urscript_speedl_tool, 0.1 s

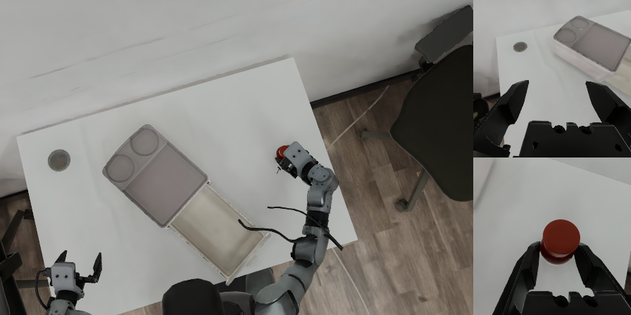R 123 1270 228, -56 64 53, 70 2 72, 42. L -399 1145 -53, 7 57 82, 100 -1 -7, 82. Camera 1328, -1 99 17, 100 1 0

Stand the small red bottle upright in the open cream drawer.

speedl(in_tool([0.072, -0.003, -0.058, 0.00, 0.00, 0.00]), a=5) # right
rq_move(255) # right
speedl(in_tool([0.000, 0.000, 0.000, 0.00, 0.00, 0.00]), a=5) # left
rq_move(0) # left
